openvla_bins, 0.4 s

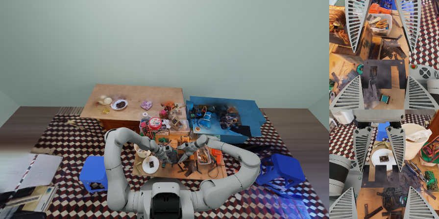R 125 425 1205, -59 57 58, -9 -76 64, 118. L 52 444 1213, 48 52 71, 10 77 -63, 99. Camera 1460, 2 -65 -76

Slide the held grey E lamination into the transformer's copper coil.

116 131 131 128 128 128 255 130 125 125 128 128 128 204
